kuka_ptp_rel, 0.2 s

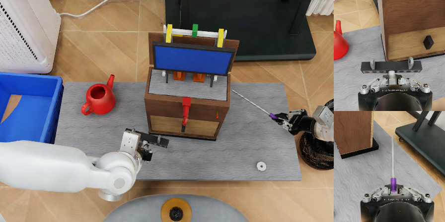R joints 25 26 -111 80 64 12 -16, 520 -359 256, 51 43 -74, 78 -60 19, 14. L joints -20 -45 97 -124 -112 -4 -57, 405 101 298, 54 -14 -83, -27 -96 -1, 15. Camera 84 27 1233, 43 0 -90, 0 -100 0

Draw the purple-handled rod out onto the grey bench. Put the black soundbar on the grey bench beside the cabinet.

R: PTP_REL {A1 -4.60, A2 2.88, A3 4.13, A4 -4.77, A5 4.88, A6 -3.29, A7 -4.99}
R: GRIP(0.0)
L: PTP_REL {A1 3.23, A2 -1.35, A3 1.88, A4 3.03, A5 3.96, A6 -1.96, A7 2.33}
L: GRIP(0.0)
